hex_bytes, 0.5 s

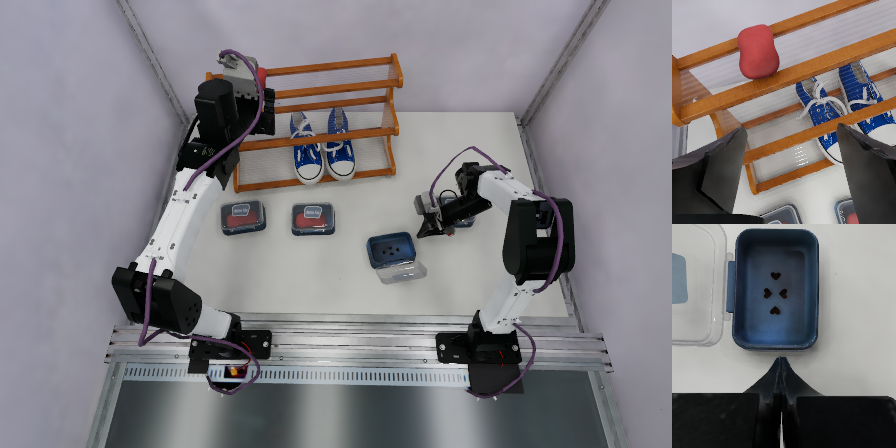R 213 892 438, -79 59 -16, -20 0 98, 0. L -188 608 619, 15 25 96, 98 8 -18, 76. Camera 960, -1 88 47, 100 1 0

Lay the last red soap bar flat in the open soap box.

800800800800800800FFF8757A698E8977FD71A34D
